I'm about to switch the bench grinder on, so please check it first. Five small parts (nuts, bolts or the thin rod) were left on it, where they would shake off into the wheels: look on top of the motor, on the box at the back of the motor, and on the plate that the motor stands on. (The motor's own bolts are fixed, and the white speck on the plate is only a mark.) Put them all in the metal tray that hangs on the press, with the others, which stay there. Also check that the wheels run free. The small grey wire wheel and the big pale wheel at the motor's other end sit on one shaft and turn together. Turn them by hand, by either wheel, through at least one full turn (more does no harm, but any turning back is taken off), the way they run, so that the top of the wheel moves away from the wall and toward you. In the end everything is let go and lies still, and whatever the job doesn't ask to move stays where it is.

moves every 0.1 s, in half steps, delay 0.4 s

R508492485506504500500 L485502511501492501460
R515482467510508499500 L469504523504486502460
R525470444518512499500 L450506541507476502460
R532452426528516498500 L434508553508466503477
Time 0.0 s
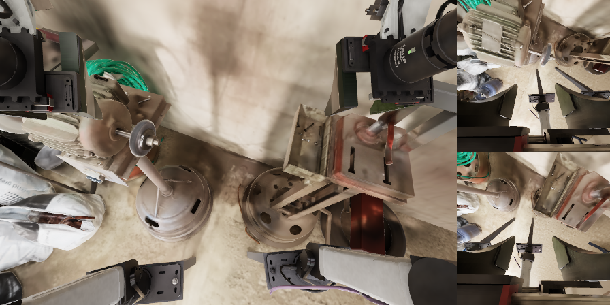C562 R564561310496586551600498510087 L439560304495586550600503504087

R525454436528512498500 L443506548508470503484
R521454437528510498500 L440502550513468505495
R519462441524508499500 L436496551515464505500
R523466443524508499500 L433496551514462506500
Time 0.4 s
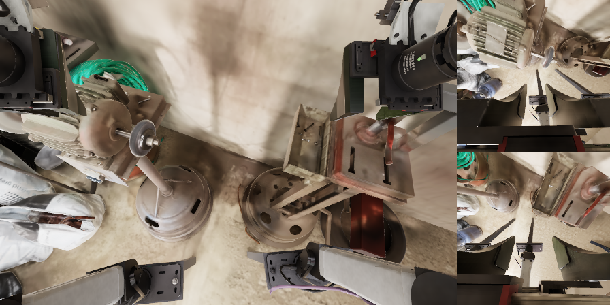C562 R567561306500584554600498504087 L436561307493586551600503509036

R519462438524506499500 L426498558514460506500
R515462434526504498500 L420496564517458506500
R506470445520500501500 L427490554517462506500
R491482461511492500500 L424492554517458506500
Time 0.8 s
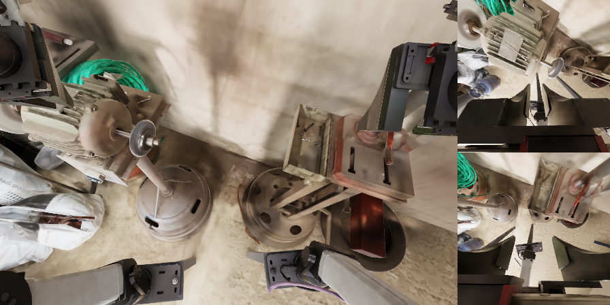C562 R572554295507576564600496493087 L427563314484584551597504522026

R477492481506486503500 L424492554517458506500
R475496491503486503500 L430492551515462508500
R479496489501490501500 L433494546515462508500
R482496489501492501500 L441494539515464508500
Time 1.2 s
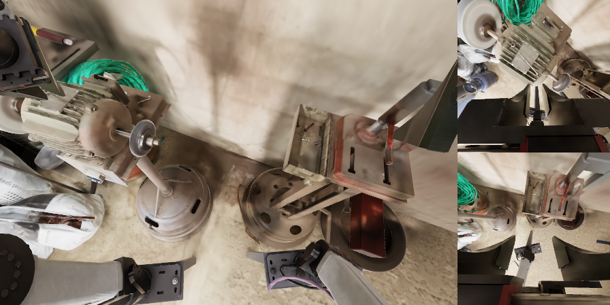C562 R579548286516567572598496482087 L417565322474582551592505538026

R483496488501494501500 L445490535514466506500
R485496490 L449490531514470506500
R489496491 L458490525513474505500
R495496494 L463494518511476506500
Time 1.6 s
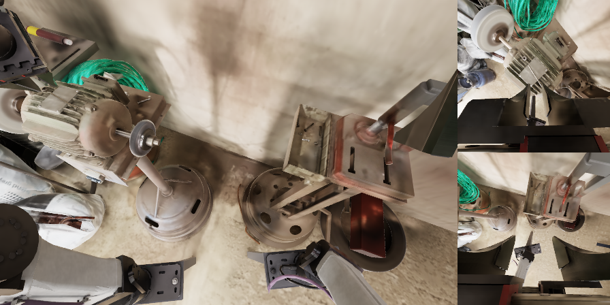C562 R578548285513567573599496486087 L409567328465580549585505552026

R497496497 L467494517511476506500
L467496517511476506500
L468500516510476505500
L470506517508478503500
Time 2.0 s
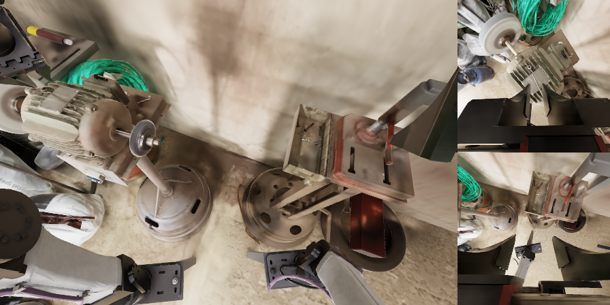C562 R576548284511566574599497488087 L404568332459578548579505561026

L473508515506480503500
L478506512506484503500
L483502508504488504500
L484500507503490503500
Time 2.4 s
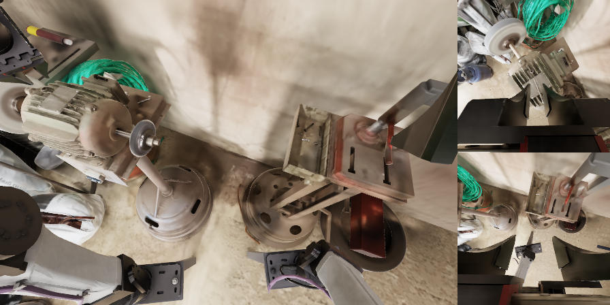C562 R575547284511566574599497488087 L401567333454575547574504567026

L486502505503492503500
L488502505501492501500
L490500504501494501500
L491502503
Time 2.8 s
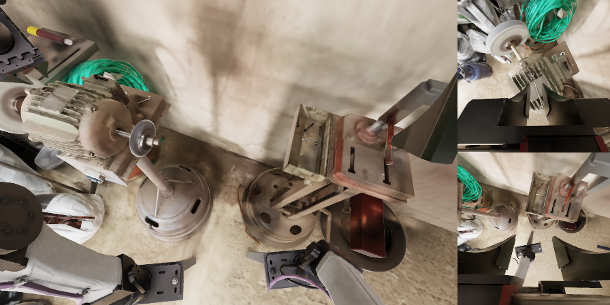C562 R575547284511566574599497488087 L399568334451574546571503570026

L494496503
L496492501
L497494500
L499494501
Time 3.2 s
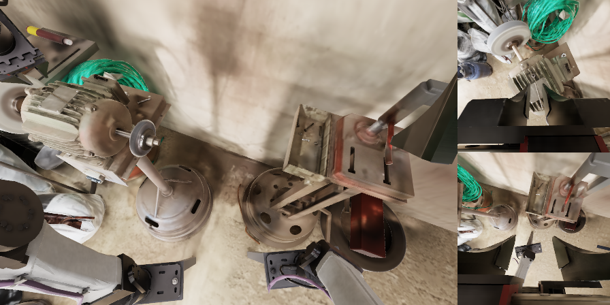C562 R575547284511566574599497488087 L398569335450574544569504572026

L499496499
hold
hold
hold
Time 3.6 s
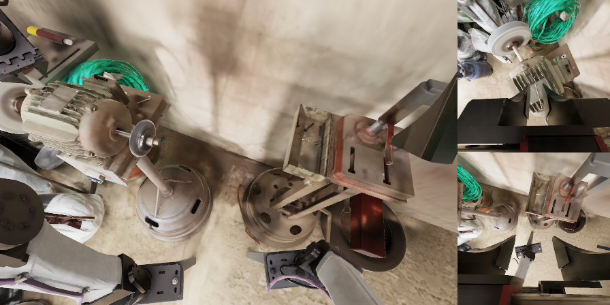C562 R575547284511566574599497488087 L398568335449574544569504573026

hold
hold
L499502501500494500500
L494506503500488500500
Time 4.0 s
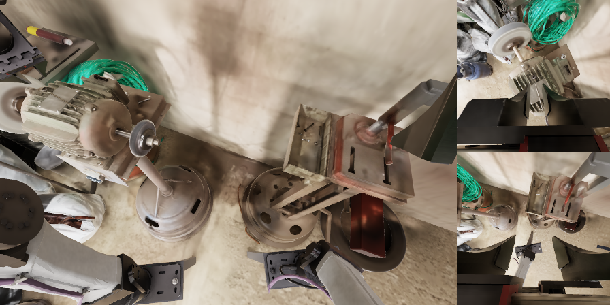C562 R575547284511566574599497488087 L397568335449574544568504573026

L487516504500478500500
L483528505500472500500
L484536507499472499500
L486536508500476500500
L488532508500482500500
L493532507500488500500
L496536504497492500500
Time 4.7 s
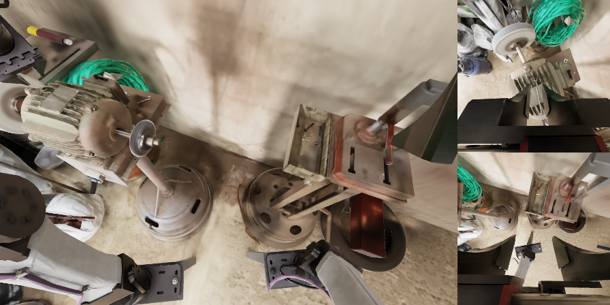C562 R575547284511566574599497488087 L395570335445573540561503579026

L498540504496496498500
L500530503
L500528503
L500530503
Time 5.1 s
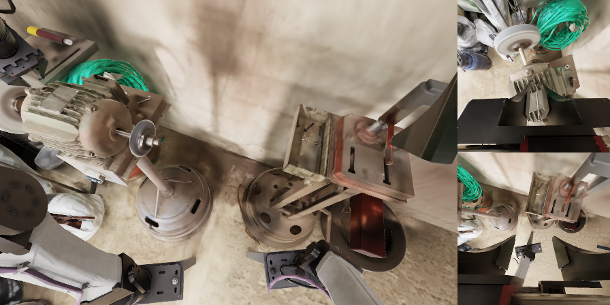C562 R575547284511566574599497488087 L392572336441572536554502584026

L500532500493498498500
L500526500494498500500
L501522499
L501520499
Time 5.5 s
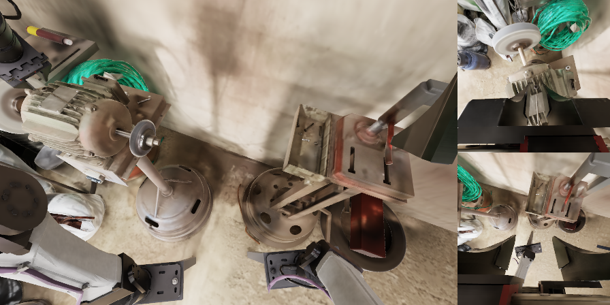C562 R576547284511566574599497488087 L392574337441572536553502585026

L503522497
L503522497494500497500
L503520497
L504512499
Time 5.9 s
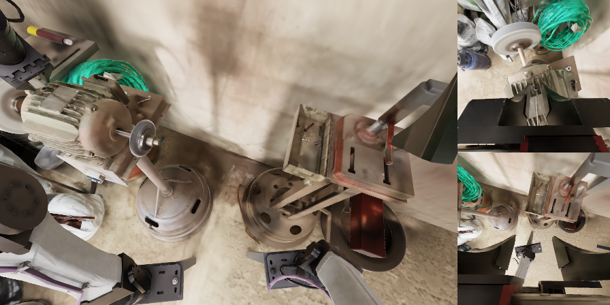C562 R576547284511566574599497488087 L391575337440572535552502585026

L504510499
L504508499
L503508497
L503508497
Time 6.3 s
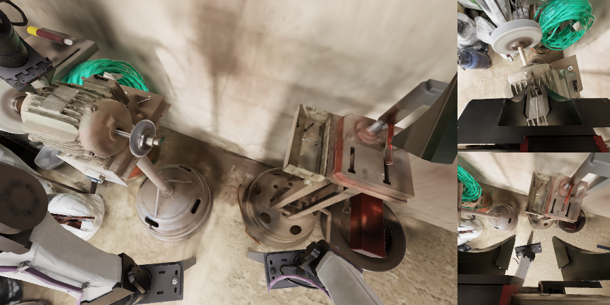C562 R576547284511566574599497488087 L391577337440573534552503585026

L503508497
L504508499
L503508497
L503508497
L503508497
L503508497
L506504495
L509500495
L509504495
L507508493
L504510493496500498491
L504512493496500498491
L506512495497500497476
L507514496499502496481
L511494498499502496491
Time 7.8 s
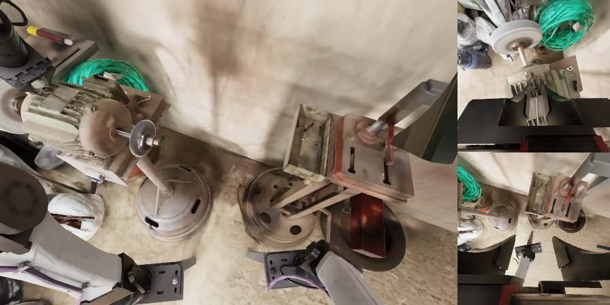C562 R576547284511566574599497488087 L391577337440572534552503586025

L512478495497504494500
L516464493497504494500
L520450492499504496500
L523432487
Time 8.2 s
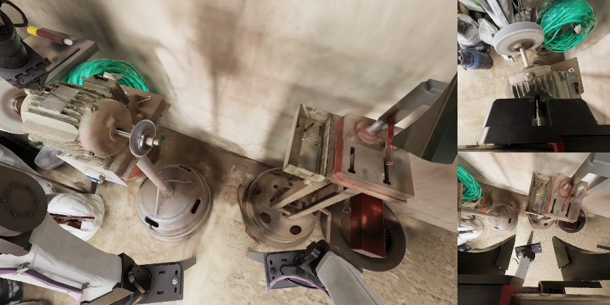C562 R576547284511566574599497488087 L390577336438571533550504586000

L527416488
L530412488506502500500
L532420484
L529436481
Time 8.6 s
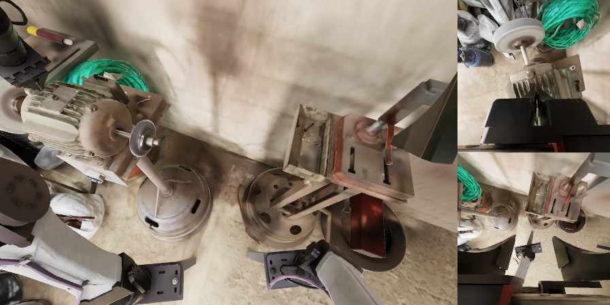C562 R576547284511566574599497488087 L391576336440574530551506586000

L525448480
L519460482
L512468486
L510474488
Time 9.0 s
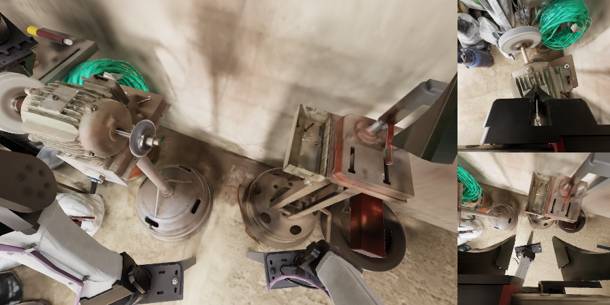C562 R576547284511566574599497488087 L394566335440573532551504586000

L506470495507500504500
L506468497508500503500
L506468497510500505500
L504470499508500506500
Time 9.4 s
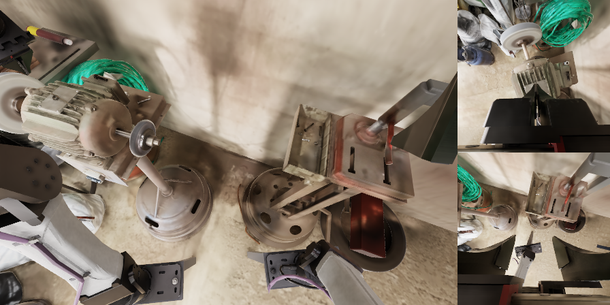C562 R576547284511566574599497488087 L396564334442575530552505585000

L503476497507500504500
L500476497507500504500
L497476494507500504500
L497476494507500504500
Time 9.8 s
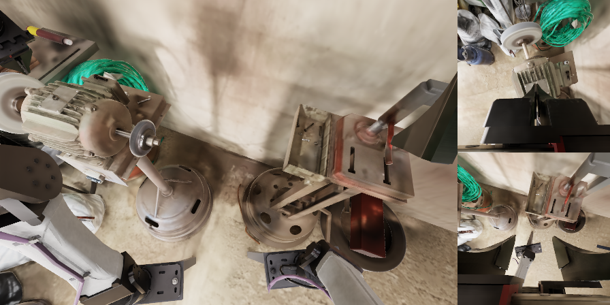C562 R576547284511566574599497488087 L396563333442575531552505585000

L496478496506500503500
L496484498
L496492501
hold
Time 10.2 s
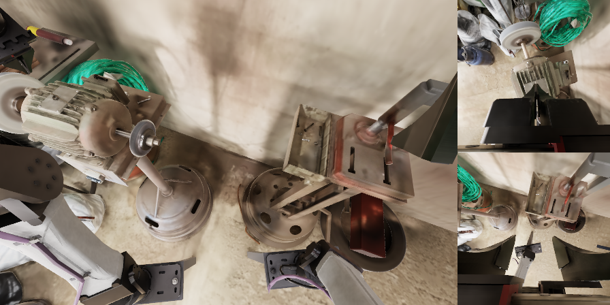C562 R576547284511566574599497488087 L397563334442575531552505585000

hold
hold
L506508497499500499526
L513516493497500497526
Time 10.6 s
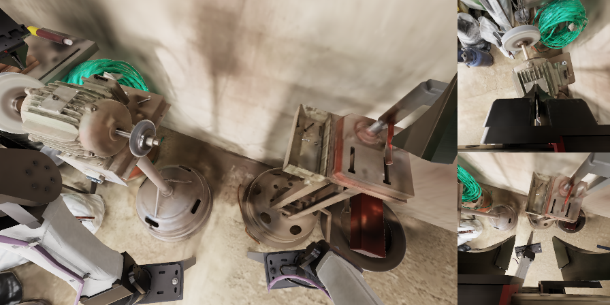C562 R576547284511566574599497488087 L397560333441574533552503585000

L520524487496500496520
L523524487497500494500
L524520491
L523516498502500496500
L521516499
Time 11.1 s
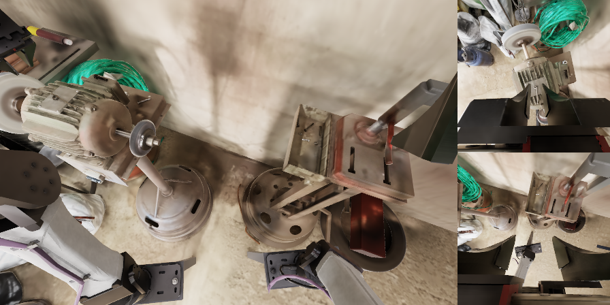C562 R576547284511566574599497488087 L398561332441574532552504585025

L520516501502498496500
L521520499500498494500
L520518498500498494500
L519516496500498494500
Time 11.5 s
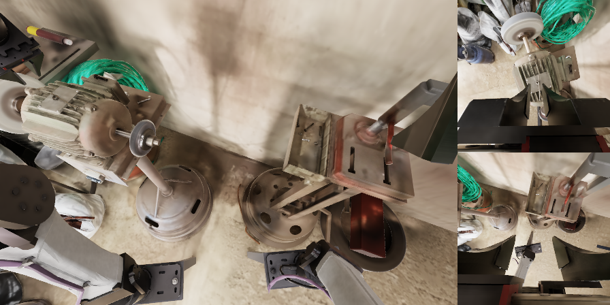C562 R576547284511566574599497488087 L400564329443576531552505585025

L516514499
L514510501
L510508502
L510508502
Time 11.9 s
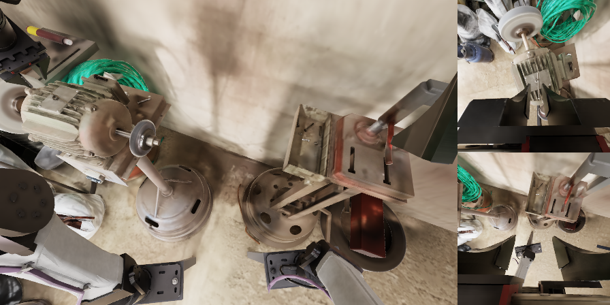C562 R576547284511566574599497488087 L402566329443577530552505585025

L510508502
L510508502
L508508500
L506504500
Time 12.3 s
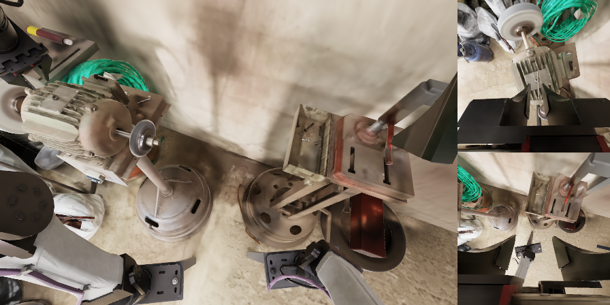C562 R576547284511566574599497488087 L403566328444577530552505585025

hold
hold
hold
L501514501501494499500
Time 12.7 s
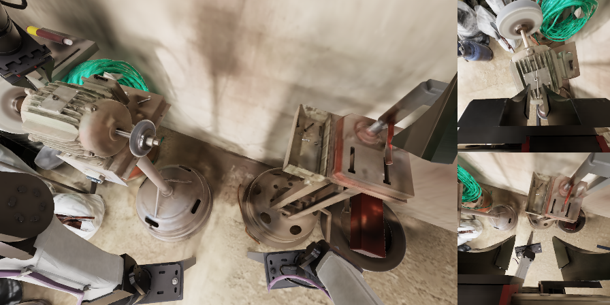C562 R576547284511566574599497488087 L403567328444578529552505586025

L499528501501486499500
L496538501500484500500
L490536504500484500500
L487526504500486503500
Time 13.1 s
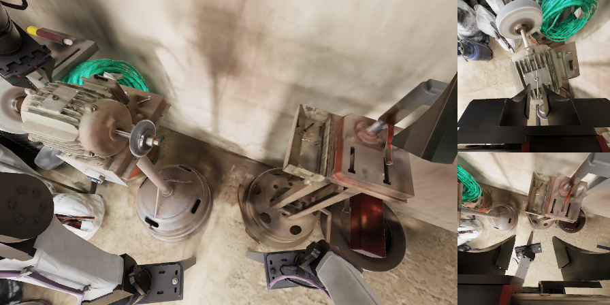C562 R576547284511566574599497488087 L403567328444578529551504586025

L484518504501490504500
L484518501500492506500
L486520499498494504500
L486512499500496506500
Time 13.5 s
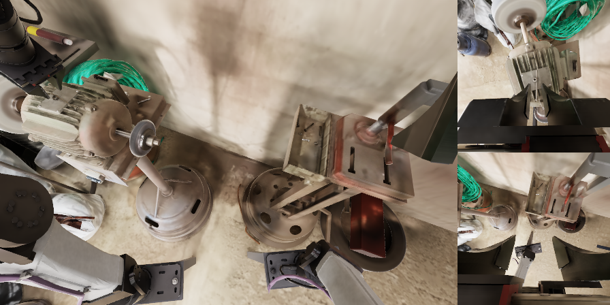C562 R576547284511566574599497488087 L404573328445579526546503588025

L485508498500496506500
L485508498500496506500
L483508497500496506500
L483506497498496504500
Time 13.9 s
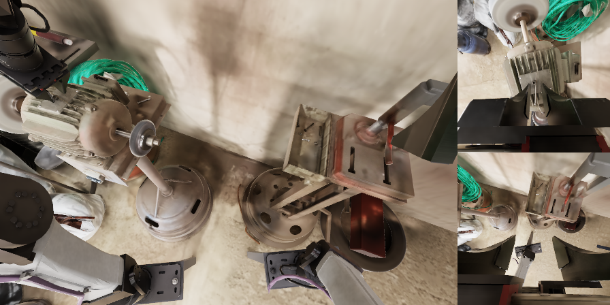C562 R576547284511566574599497488087 L404577329444579525544503590025

L485506495498496504500
L486506497496496504500
L487508495496496504500
L486506494496496504500
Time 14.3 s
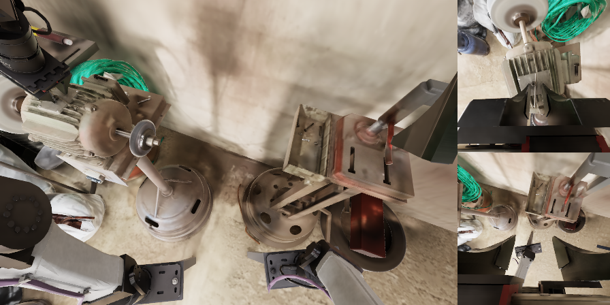C562 R576547284511566574599497488087 L403578330444578526544502590025

L487506495
L492508497
L494508497
L496508498
